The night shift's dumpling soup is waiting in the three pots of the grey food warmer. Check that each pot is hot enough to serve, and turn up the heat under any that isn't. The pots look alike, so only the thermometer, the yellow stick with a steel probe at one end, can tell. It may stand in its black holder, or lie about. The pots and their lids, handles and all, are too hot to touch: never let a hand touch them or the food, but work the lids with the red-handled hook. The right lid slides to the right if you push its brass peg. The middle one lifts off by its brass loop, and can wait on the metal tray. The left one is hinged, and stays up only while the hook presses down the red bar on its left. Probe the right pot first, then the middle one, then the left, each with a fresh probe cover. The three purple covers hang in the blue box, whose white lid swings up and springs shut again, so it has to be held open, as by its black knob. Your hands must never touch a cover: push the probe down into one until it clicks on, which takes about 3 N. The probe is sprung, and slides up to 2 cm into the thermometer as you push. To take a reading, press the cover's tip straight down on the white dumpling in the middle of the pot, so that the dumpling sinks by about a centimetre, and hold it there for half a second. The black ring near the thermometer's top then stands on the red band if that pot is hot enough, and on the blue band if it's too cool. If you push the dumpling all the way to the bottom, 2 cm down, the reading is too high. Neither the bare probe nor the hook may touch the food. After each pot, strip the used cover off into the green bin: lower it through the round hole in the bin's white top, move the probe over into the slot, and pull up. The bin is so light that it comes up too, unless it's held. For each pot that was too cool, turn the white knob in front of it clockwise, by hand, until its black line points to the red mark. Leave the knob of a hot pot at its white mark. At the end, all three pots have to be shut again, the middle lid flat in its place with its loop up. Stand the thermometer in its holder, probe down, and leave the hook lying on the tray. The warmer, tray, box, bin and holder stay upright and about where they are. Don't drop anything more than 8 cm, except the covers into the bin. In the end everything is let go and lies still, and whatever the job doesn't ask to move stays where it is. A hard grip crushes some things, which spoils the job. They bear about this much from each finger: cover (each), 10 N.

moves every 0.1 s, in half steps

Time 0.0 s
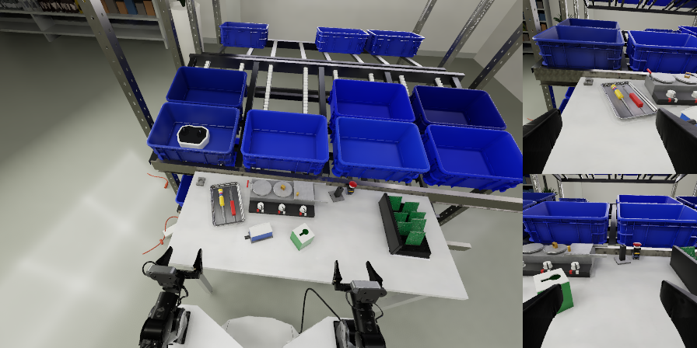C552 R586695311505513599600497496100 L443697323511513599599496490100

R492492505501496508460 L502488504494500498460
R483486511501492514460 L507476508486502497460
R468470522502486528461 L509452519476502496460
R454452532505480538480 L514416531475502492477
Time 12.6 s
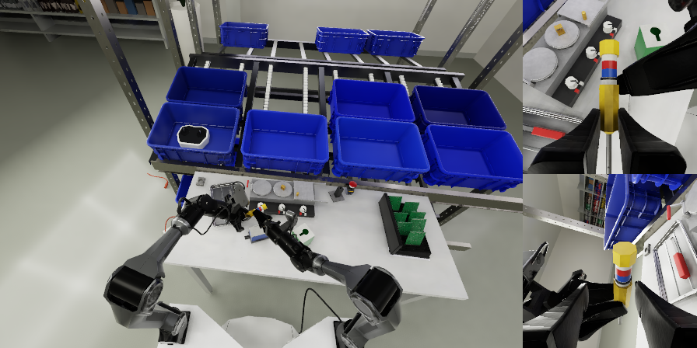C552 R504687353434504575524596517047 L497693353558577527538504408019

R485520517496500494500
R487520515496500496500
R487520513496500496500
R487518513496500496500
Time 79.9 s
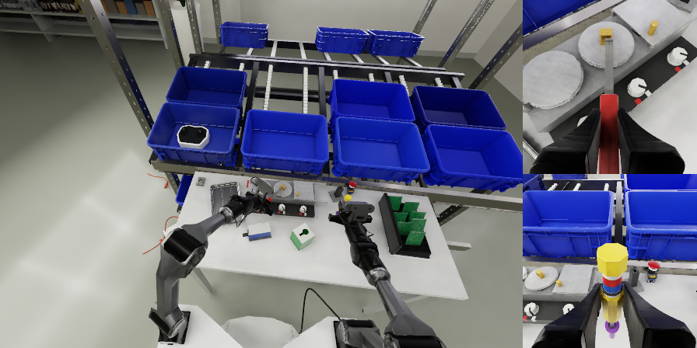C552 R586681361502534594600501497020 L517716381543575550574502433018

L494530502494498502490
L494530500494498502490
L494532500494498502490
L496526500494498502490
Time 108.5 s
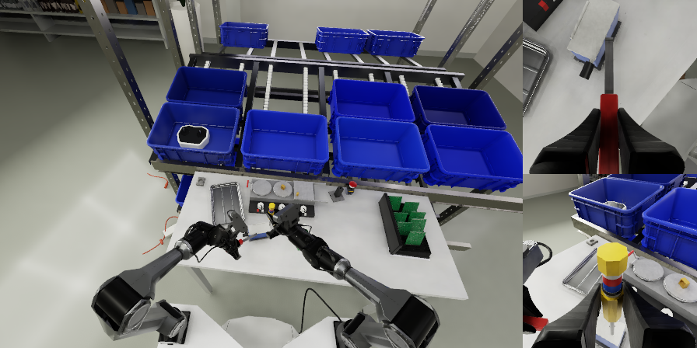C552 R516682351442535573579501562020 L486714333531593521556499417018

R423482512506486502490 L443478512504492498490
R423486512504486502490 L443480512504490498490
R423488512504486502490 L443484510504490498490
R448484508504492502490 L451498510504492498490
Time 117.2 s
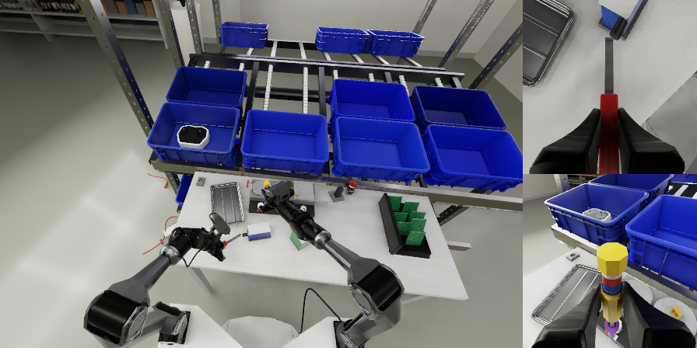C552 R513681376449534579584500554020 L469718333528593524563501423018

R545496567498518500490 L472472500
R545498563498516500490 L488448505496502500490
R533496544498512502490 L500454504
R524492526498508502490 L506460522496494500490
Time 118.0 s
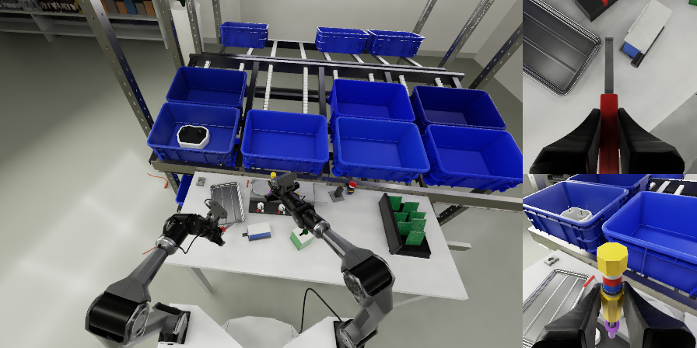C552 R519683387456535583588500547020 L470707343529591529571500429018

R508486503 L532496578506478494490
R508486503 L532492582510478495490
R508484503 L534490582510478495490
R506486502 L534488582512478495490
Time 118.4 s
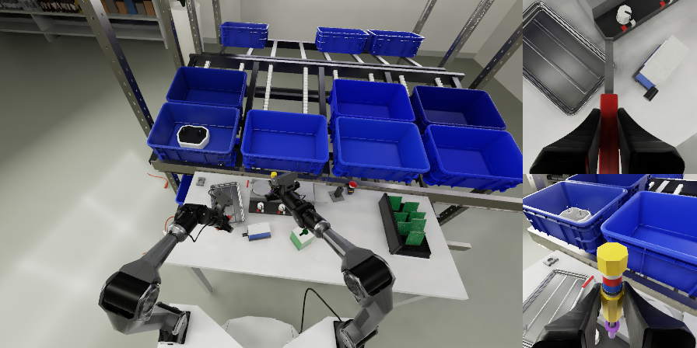C552 R520682387456535583588501547020 L475706355527590535579500439018

R504488500 L534486584512480493490
R502490498 L532482584514482493490
R502490498 L532478586516482493490
R500490498 L534476586518482495490
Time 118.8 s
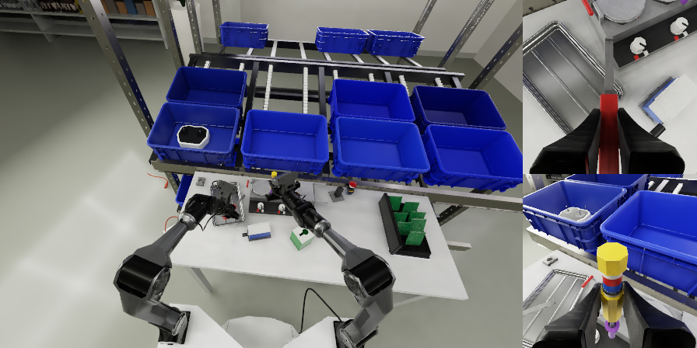C552 R520682387456536583589501546020 L479705365526588540585499448018

R500492500 L534474586518482495490
R500494500 L532476584516484495490
L528478578516486497490
L521480563514492497490
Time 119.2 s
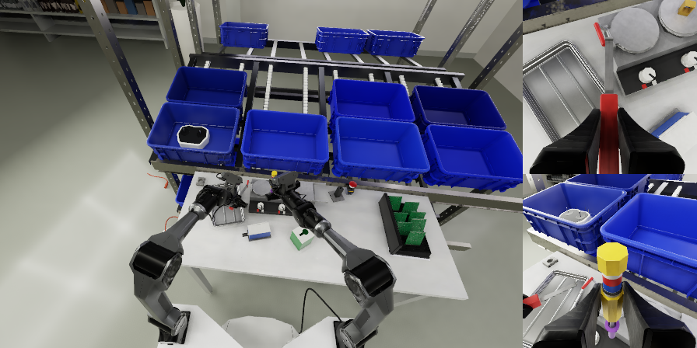C552 R520681387456535583589500547020 L484706378523586545591498458018

L514486551514496499490
L509490543512498499490
L507490540512498501490
L505486538512498501490
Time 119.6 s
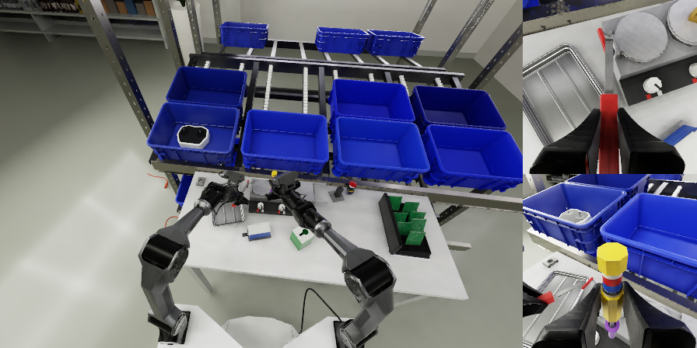C552 R520681387456535583589500546020 L485709383521587545592498460018

L503482534514500501490
L502480532514500499490
L502476528514500499490
L502474530514500499490
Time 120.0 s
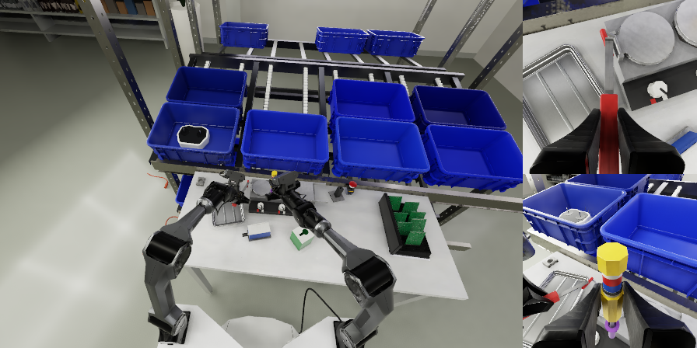C552 R520681387456535583589500546020 L485711385521587545592498461018

L500474532514500499490
L500472530514502499490
L500470524514502499490
L501468520514502499490
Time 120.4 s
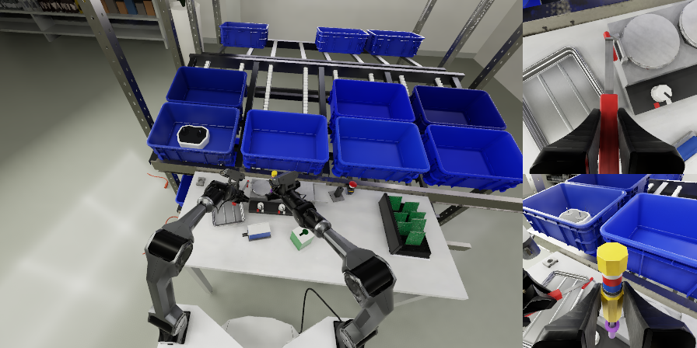C552 R520681387456535583589500546020 L485712387520587545592498462018

L503468518514502499490
L503468516514502499490
L503468516514502499490
L503470514512502499490
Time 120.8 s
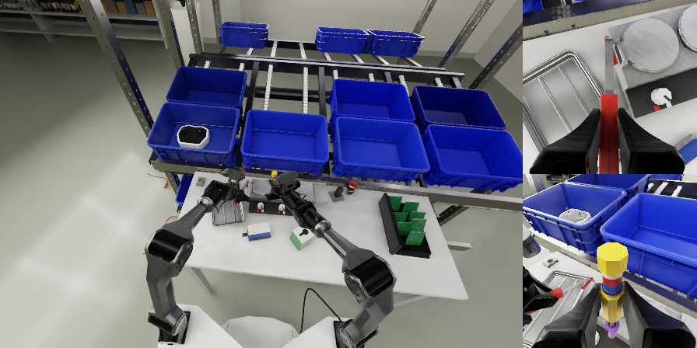C552 R520681387456535583589500546020 L485712388521586547592499462018

L503474510510502499490
L502478506506502500490
L502486502
L500494500
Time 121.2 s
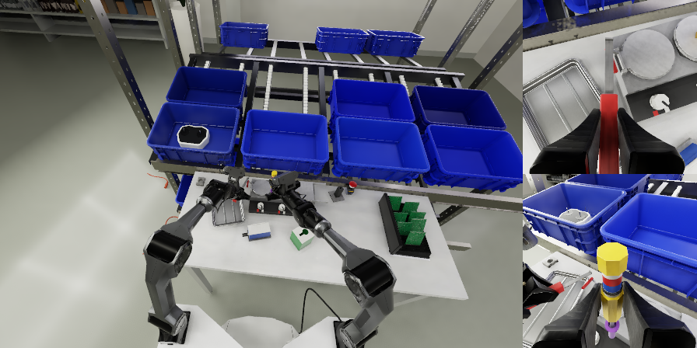C552 R520681387456535583589500546020 L485708389521584550592499461018

hold
hold
hold
L502508498
L502516496
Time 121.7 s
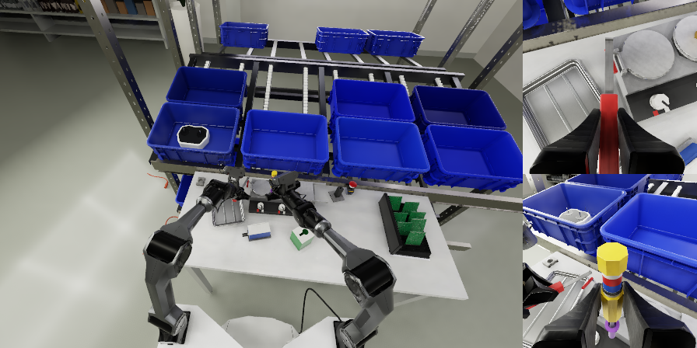C552 R520681387456535583589500546020 L485708389521584550592500461018

L500528494
L497542492500500502490
L492550495
L488554497500498502490
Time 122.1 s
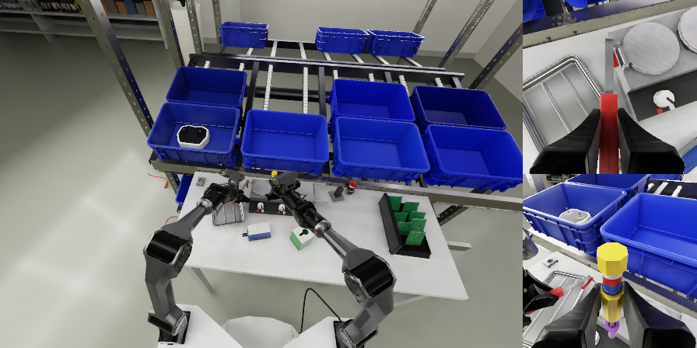C552 R520681387456535583589500546020 L485713388521584551592501460018

R498500504 L492558499
R497500508 L494564500
R486498527 L502568500
R479500546500502502490 L508576493492500501490
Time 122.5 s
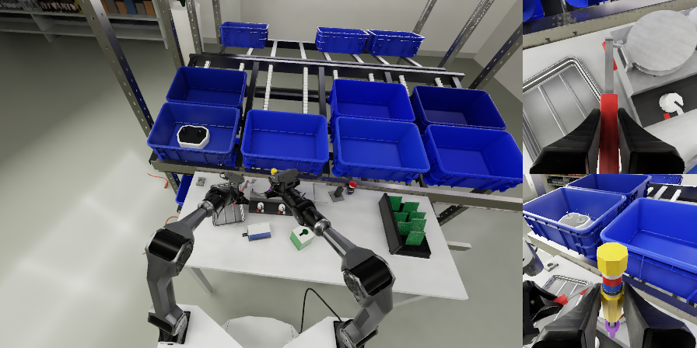C552 R519679388456533583589500546020 L485716390522581554592502461018

R471504562 L505566490490500503490
R469506567500500500490 L503550486490502503490
R469514567 L503532488492500501490
R471518562 L501528488494500500490
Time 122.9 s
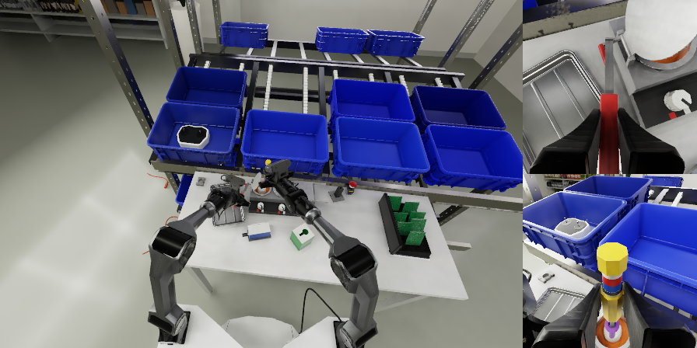C552 R513679400456532584589501546020 L485721390521582553592502460018

R481516544 L501528488494500500490
R488524529 L501528488492500501490
R492528523 L501526488492500501490
R494528521 L501522488494500502490
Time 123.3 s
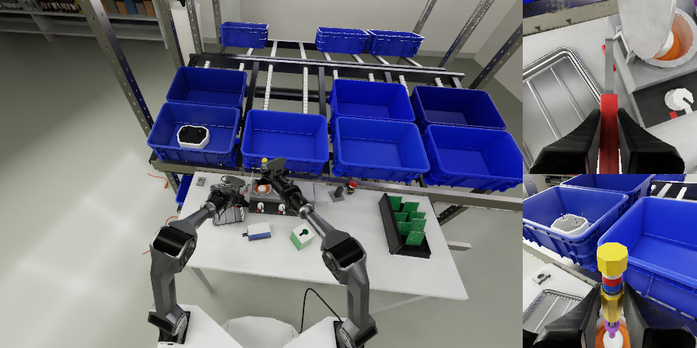C552 R511684406456534583589501546020 L485724389521583551592501460018

R493524519 L499514490
R495512514
R497502510 L496498500
R499498508 L496498500
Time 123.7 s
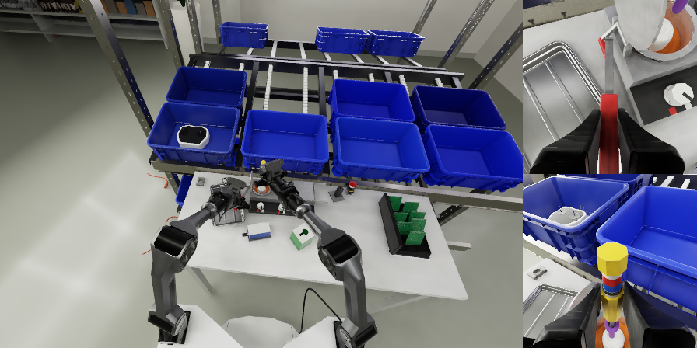C552 R510690407457536583589501546020 L486725388521584551592501460018

R500498506 L496498500
R500502506 L496498500
R500502504504500502490
R502500504
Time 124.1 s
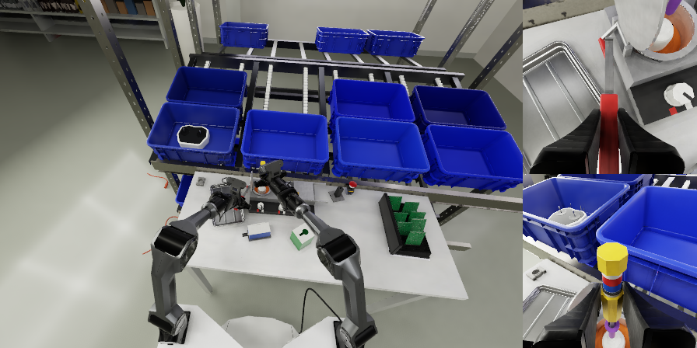C552 R509691408456535583589501546020 L486725388521584551592501460018

R504498502
R504494502
R504492502
R504492502
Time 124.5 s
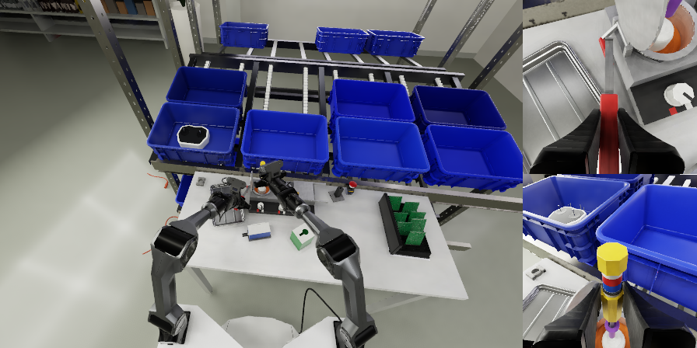C552 R509691408456535583589501546020 L486725388521584551592501460018

R504492502
R504492500
R502494500
R500494498
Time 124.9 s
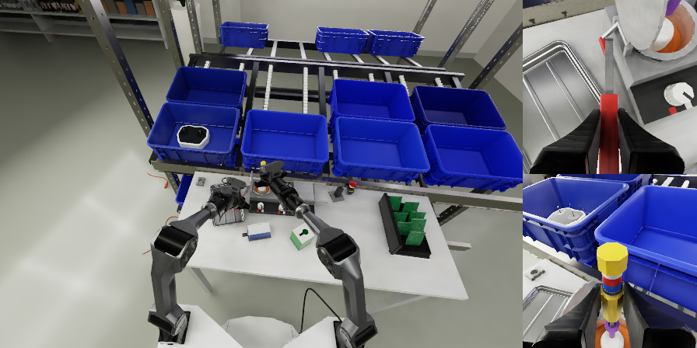C552 R510692408457534583589501546020 L486725388521584551592501460018

R500492498
R500494498
R500494500
R500492500
R500492500
R500494500
R500494500
hold
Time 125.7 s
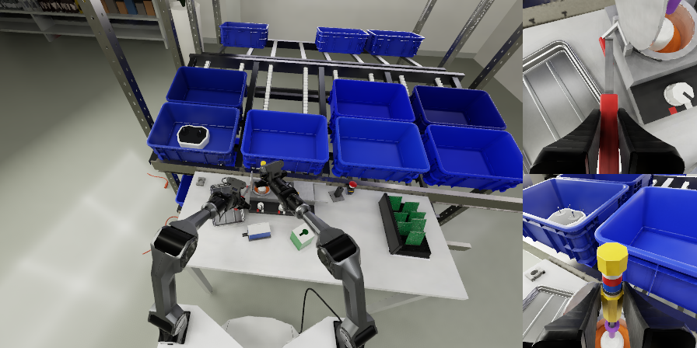C552 R510691408456534583589501546020 L486725388521584550592501460018

hold
hold
hold
R500506500
R498514500
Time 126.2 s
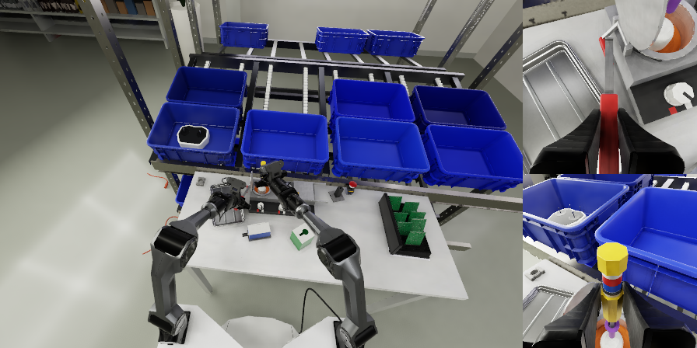C552 R510691408456534583589501546020 L486725388521584550592501460018

R498528500
R500540500
R500546500
R498548502
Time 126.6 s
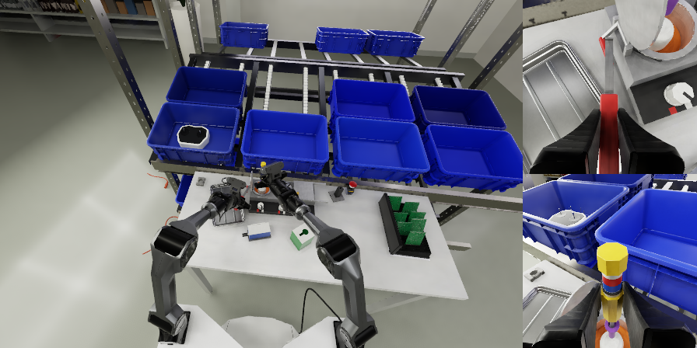C552 R510693408456532584589500546020 L486725388521584550592501460018

R498548502
R500546502
R500544500
R500544500
